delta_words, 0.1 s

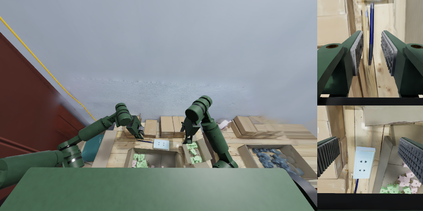R 168 647 290, -8 100 -1, 5 0 -100, 77. L -123 739 337, 22 98 -1, -13 2 -99, 24. Base. Camera 850, 0 75 66, 100 0 0

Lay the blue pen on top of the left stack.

R right 0 tipaway 0 open 3 L right 11 down 34 away 1 cw 2 open 1 B500500499
